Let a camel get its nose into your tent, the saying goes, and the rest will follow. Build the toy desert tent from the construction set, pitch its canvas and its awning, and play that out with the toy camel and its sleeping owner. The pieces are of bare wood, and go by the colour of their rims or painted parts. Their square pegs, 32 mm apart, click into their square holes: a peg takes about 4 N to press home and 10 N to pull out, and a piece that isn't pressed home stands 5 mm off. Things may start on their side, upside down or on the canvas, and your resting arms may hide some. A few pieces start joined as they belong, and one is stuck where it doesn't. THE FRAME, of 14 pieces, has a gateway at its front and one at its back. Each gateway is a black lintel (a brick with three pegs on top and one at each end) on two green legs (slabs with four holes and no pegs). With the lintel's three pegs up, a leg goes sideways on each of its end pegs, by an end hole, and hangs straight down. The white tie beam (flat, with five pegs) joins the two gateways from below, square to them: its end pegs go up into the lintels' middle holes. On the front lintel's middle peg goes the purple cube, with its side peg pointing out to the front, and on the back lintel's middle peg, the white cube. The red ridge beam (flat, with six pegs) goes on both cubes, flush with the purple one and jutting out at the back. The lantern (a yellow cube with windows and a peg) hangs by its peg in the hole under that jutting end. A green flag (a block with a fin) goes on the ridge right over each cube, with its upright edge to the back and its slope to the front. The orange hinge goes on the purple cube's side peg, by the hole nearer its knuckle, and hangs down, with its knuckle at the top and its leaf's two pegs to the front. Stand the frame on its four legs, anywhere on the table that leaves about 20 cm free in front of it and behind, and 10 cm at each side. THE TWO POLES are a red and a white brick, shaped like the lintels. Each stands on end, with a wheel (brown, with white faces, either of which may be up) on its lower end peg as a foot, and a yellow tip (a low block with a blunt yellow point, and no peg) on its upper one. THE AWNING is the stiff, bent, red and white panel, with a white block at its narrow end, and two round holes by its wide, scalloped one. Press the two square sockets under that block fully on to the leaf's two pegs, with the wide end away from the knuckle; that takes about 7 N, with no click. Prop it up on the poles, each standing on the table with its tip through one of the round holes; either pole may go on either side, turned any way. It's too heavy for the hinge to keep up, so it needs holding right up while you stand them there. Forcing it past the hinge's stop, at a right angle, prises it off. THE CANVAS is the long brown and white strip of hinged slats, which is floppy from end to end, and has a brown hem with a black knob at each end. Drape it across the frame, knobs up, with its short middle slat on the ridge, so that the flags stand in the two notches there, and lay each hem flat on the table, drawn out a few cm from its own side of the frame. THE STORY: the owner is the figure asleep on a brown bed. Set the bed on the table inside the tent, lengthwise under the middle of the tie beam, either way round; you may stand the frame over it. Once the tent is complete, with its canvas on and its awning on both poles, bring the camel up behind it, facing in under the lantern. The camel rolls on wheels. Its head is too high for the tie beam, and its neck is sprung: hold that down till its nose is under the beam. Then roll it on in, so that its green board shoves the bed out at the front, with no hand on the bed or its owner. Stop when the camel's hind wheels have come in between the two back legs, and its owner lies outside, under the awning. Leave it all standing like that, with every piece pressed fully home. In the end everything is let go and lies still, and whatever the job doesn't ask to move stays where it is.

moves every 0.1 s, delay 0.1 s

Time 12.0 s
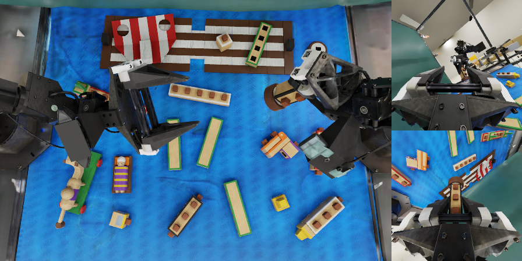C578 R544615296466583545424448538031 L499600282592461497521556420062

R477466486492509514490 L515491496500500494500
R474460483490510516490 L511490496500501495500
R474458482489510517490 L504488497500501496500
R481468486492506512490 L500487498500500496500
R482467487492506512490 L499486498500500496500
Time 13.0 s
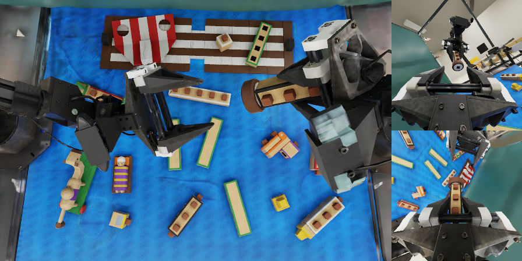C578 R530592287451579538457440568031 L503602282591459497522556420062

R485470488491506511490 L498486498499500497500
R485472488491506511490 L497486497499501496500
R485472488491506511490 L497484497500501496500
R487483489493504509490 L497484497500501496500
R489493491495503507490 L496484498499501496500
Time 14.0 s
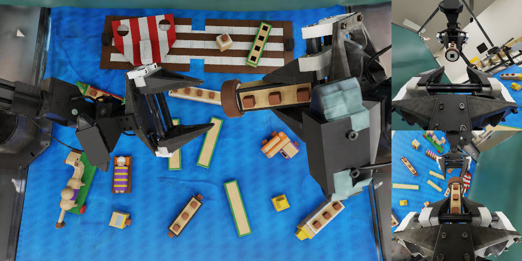C578 R522586283445576534473445579031 L503602282591460497522556420062

R495504496500500500490 L496484498499501496500
R495501496 L496483498500501495500
R497498496 L496484498500501496500
R498496497 L496484498499501496500
R498495497 L496484498499500496500
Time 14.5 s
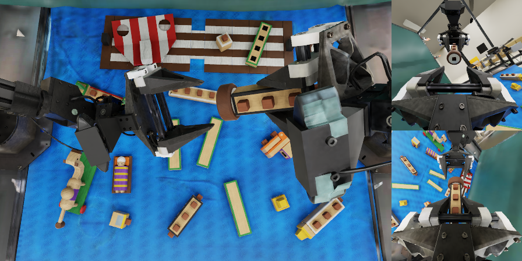C578 R521589282446577534472445579031 L503602282591459496522556420062

R498495497 L496483498499500496500
R498495497 L496484498499500496500
R498495497 L496484498499501496500
R498495497 L496483497500501496500
R498495497 L496483497500501496500
R498495497 L496484498499501496500
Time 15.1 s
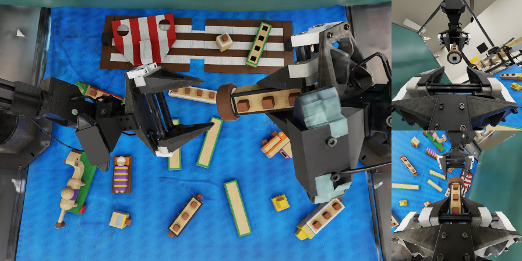C578 R521589282446577534472445579031 L503602282591460497522556420062

R498495497 L496483498499501495500
R498495497 L496484498500500496500
R498495497 L496483499499500496500
R498495497 L496483498499501496500
R498495498 L496485498499501496500
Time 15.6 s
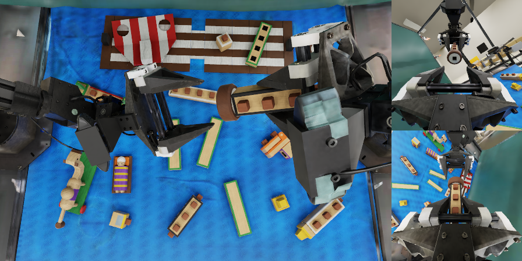C578 R521589282446577534472445579031 L503602282591460497522556420062

R498496499 L496484498499501496500
R499496499 L496483498499501495500
R499496499 L496483497499501496500
R499495499 L496483498499501496500
R498496499 L496484498499501496500
R499496499 L496484498499501496500
R499496499 L496483499499500496500
R499496499 L496484499499500496500
R499495499 L496484498499501496500
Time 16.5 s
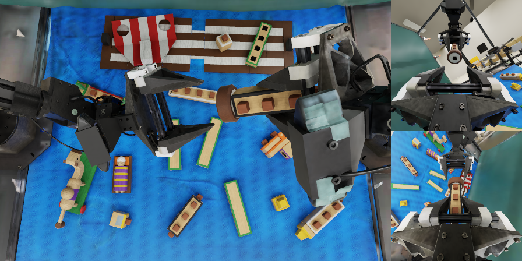C578 R521589282446577534472445579031 L503602282591460497522556420062

R498496499 L496483498500501495500
R499496500 L496483498499501495500
R499496499 L496483498499501496500
R498496499 L496484498499500496500
R498496500 L496484498499500496500
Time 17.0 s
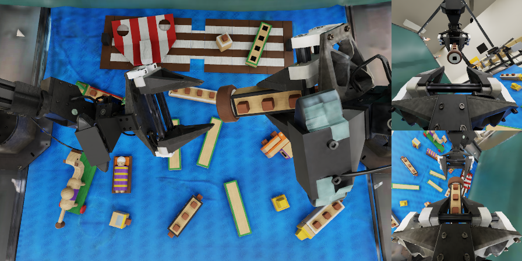C578 R521589282446577534472445579031 L503602282591459497522556420062

R499496499 L496484498499501496500
R499496499 L496483497500501496500
R498496499 L496484498500501496500
R499496500 L496483498499501496500
R499496499 L496483498499501496500
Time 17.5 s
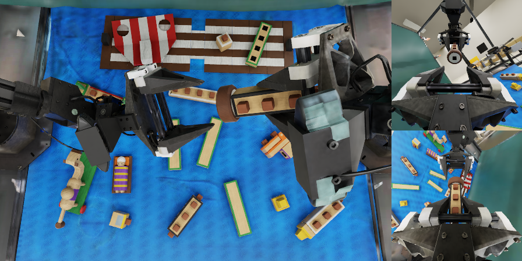C578 R521589282446577534472445579031 L503602282591460496522556420062

R499496499 L496484498499500496500
R499496499 L496483498499500495500
R499496499 L496484498499501496500
R499496500 L496484497500501496500
R499497500 L496484498500501496500
L496484498499501496500
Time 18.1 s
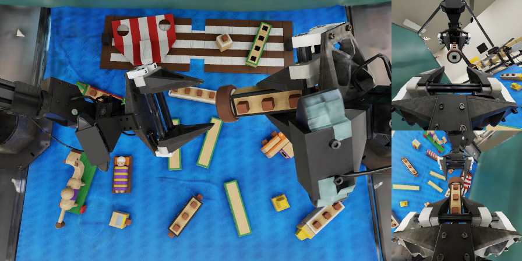C578 R521588282445576534472445579031 L503602282591459497522556420062

L496484498499501496500
L496484498499500496500
L496483498499500496500
L496484498499501496500
L496484497499501496500
L496485498500501496500
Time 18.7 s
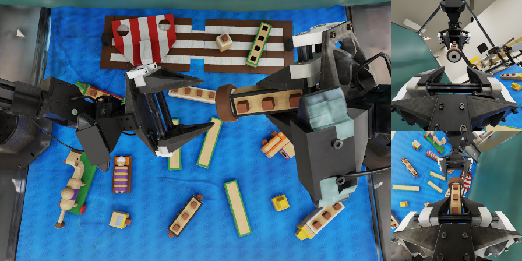C578 R521587282445576534473445579031 L503602282591460497522556420062

L496485498500501496500
L496484497499501496500
L496485498499500496500
L496484498499500496500
L496483498499501496500
L496485497500501496500
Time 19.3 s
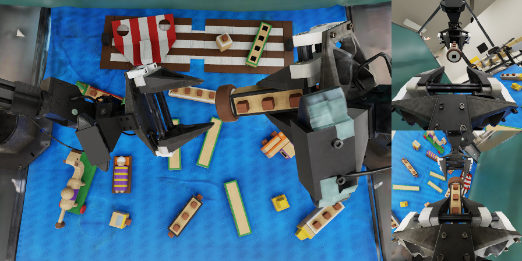C578 R521587282445576534473445579031 L503602282591459497522556420062

L496484498500501496500
L496484498499501496500
L496484498499501496500
L496484498499500496500
L496484498499500496500
L496484498499501496500
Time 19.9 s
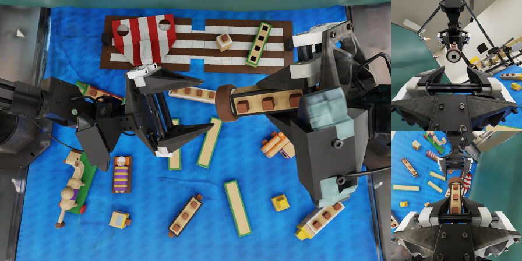C578 R521587282445576534473445579031 L503602282591460497522556420062

L496483497500501495500
L496484498500501496500
L496484498499501496500
L496484498499501496500
L496484498499500496500
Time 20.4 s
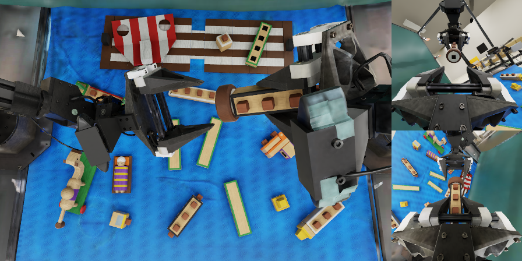C578 R521587282445576534473445579031 L503602282591459497522556420062

L496484498499500496500
L496484498499501496500
L496484498500501496500
L496485497500501496500
L496484498499501496500
L496484498499501496500
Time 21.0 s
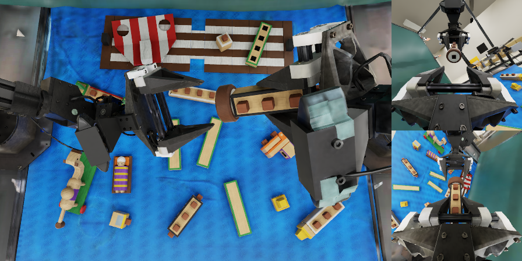C578 R521587282445576534472445579031 L503602282591459497522556420062

L496484498499501496500
L496484498499501496500
L496484498499500496500
L496484497499501496500
L496484498499501496500
L496484498500501496500
L496484498499501496500
L496484498499500496500
L496484498499500496500
L496484498499501496500
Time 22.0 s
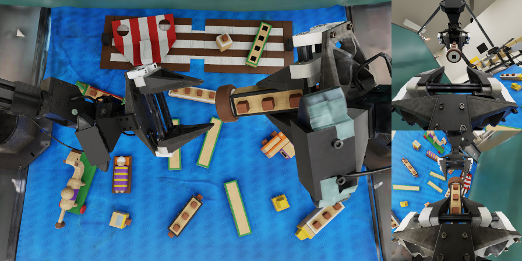C578 R521587281445576534472445579031 L503602282591459497522556420062

L496484497500501496500
L496484498500501496500
L496484498499501496500
L496484498499501496500
L496484498499501496500
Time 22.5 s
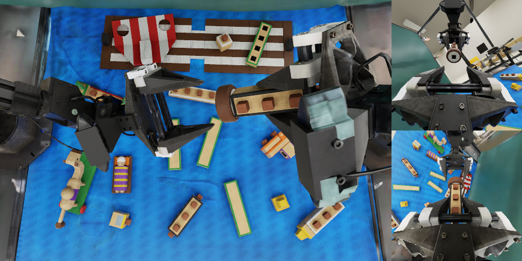C578 R521587281445576534472445579031 L503602282591459497522556420062

L496485498499500496500
L496484498499500496500
L496484498499501496500
L496485498500501496500
L496484498500501496500
L496484499499500496500
L496484497499501496500
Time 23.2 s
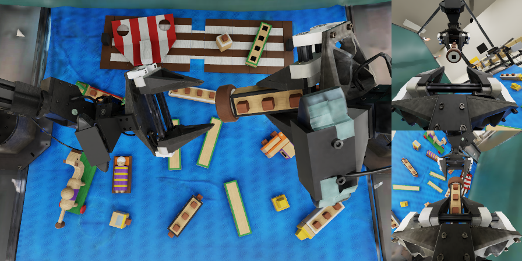C578 R521587281445576534472445579031 L503602282591459497522556420062

L496484498499501496500
L496484498499501496500
L496484499499500496500
L496484498499501496500
L496485498499501496500
L496484498499501496500
L496484498499501496500
L496484498499501496500
L496484498499501496500
L496484498499500496500
L496484498499500496500
L496484498499501496500
L496485497500501496500
L496485498500501496500
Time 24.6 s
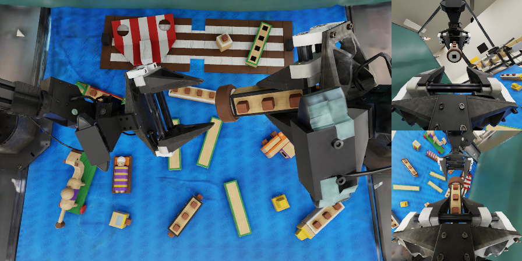C578 R521587281445576534472445579031 L503602282591459497522556420062

L496484498499501496500
L496484498499501496500
L496484498499500496500
L496484498499500496500
L496485498499501496500
L496484497500501496500
